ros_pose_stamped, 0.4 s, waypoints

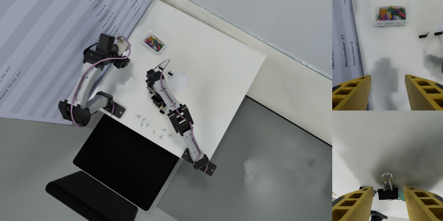R 180 39 17, -23 -31 -92, 95 -28 -14, 44. L 252 334 188, 48 -7 -87, -14 -99 0, 49. Camera 16 -75 1213, 11 7 -99, 53 -85 0
right_pose: {position: {x: 0.1805, y: 0.0392, z: 0.0165}, orientation: {x: 0.777, y: 0.598, z: -0.189, w: 0.055}}
right_gripper: {position: 0.0444}
left_pose: {position: {x: 0.2524, y: 0.3338, z: 0.1878}, orientation: {x: 0.965, y: -0.069, z: 0.252, w: 0.019}}
left_gripper: {position: 0.0492}

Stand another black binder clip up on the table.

right_pose: {position: {x: 0.1817, y: 0.0403, z: 0.0158}, orientation: {x: 0.779, y: 0.598, z: -0.183, w: 0.053}}
right_gripper: {position: 0.0233}
left_pose: {position: {x: 0.2524, y: 0.3338, z: 0.1878}, orientation: {x: 0.965, y: -0.069, z: 0.252, w: 0.020}}
left_gripper: {position: 0.0498}
